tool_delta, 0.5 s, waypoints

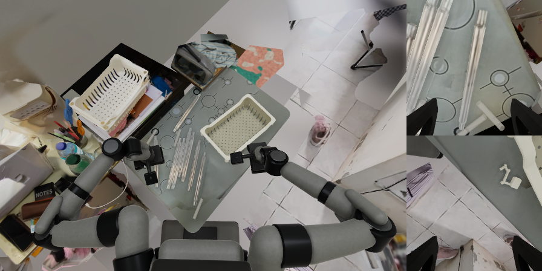R 219 1006 306, -4 100 4, -12 -4 99, 66. L -192 1025 306, 2 100 -1, -97 2 -25, 66. Camera 1154, 1 92 39, 100 -2 0

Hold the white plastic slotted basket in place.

R409663539503520437478 L363537555500497426467
